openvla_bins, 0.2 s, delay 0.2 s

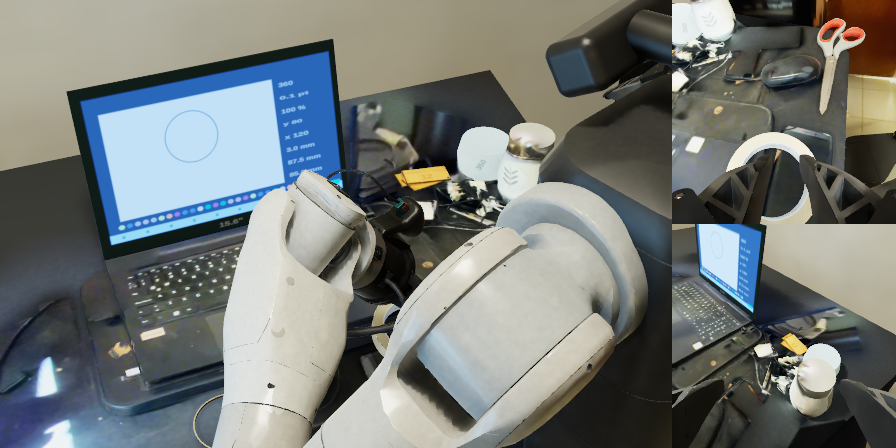R 364 -182 1262, -76 25 60, 37 -60 71, 82. L 96 78 1160, 52 29 80, 59 56 -58, 20. Camera 922, 0 -77 -64

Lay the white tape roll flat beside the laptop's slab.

128 128 128 128 128 128 255 129 136 129 134 125 128 134
